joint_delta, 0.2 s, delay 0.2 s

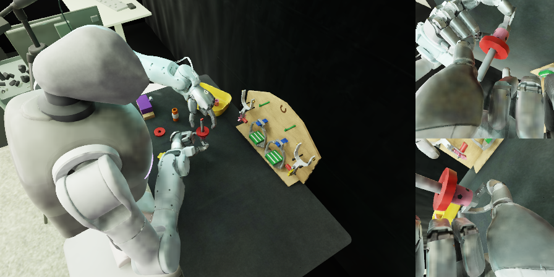R joints 20 -26 32 104 96 1 9, 407 38 99, 100 1 -7, 0 -100 -9, 65, tips -58 -60 202, -56 -139 201, -27 -79 96, -7 -82 91, 12 -87 82. L joints 78 -49 3 91 -97 15 22, 422 61 158, -27 -38 -88, 79 -61 2, 75, tips -61 53 197, -61 141 197, -26 79 97, -7 82 92, 11 86 82. Camera 86 -554 926, 32 54 -78, 86 -51 0

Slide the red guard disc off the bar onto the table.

R500500500500500500500457t500500500i500500500 L497502497501499496500503t500501500m500500500l500500500
